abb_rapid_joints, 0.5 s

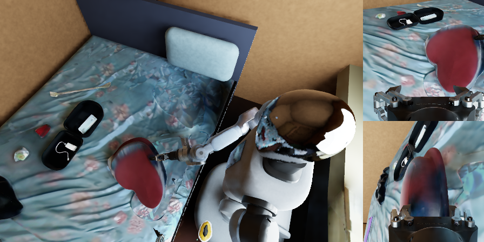R joints -51 64 -24 103 89 22 34, 497 8 123, 84 30 -46, -25 -54 -80, 68. L joints 100 -61 -75 -121 -15 36 57, 337 369 240, 68 -37 -64, -48 -88 0, 103. Camera 182 307 1266, 20 -45 -87, -92 -40 0
T_ROB_R: MoveAbsJ [-51.4,63.7,-23.7,102.7,88.9,21.8,34.0], vmax, fine, tool0;
T_ROB_R: g_MoveTo 67.5;
T_ROB_L: MoveAbsJ [99.7,-60.9,-75.1,-121.5,-14.8,35.6,57.0], vmax, fine, tool0;
T_ROB_L: g_MoveTo 103.4;

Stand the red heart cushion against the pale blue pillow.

T_ROB_R: MoveAbsJ [-36.2,54.5,-25.3,118.9,85.5,0.2,71.4], vmax, fine, tool0;
T_ROB_R: g_MoveTo 27.2;
